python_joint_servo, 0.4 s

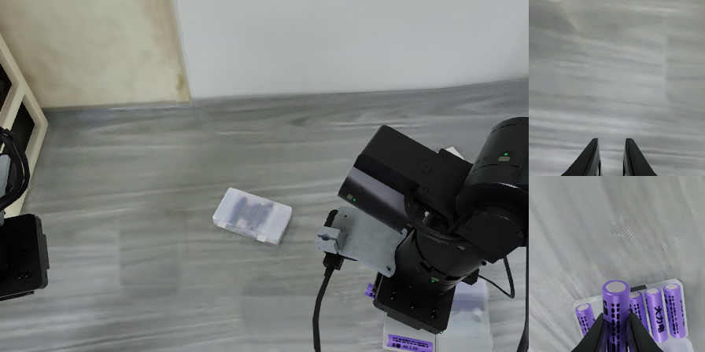R joints 54 77 48 -50 1 -10, 149 -104 62, 12 12 -99, 89 -46 5, 13. L joints -16 46 41 -63 -10 -24, 179 280 122, 41 6 -91, 17 -99 1, 17. Camera -59 37 551, 62 -2 -79, -6 -100 -2
right.servo_j([0.935, 1.349, 0.830, -0.880, 0.021, -0.168])
right.gripper.move(0.013)
left.servo_j([-0.277, 0.804, 0.720, -1.095, -0.176, -0.410])
left.gripper.move(0.017)

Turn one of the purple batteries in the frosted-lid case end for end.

right.servo_j([0.880, 1.182, 0.712, -0.863, 0.001, -0.439])
right.gripper.move(0.009)
left.gripper.move(0.018)
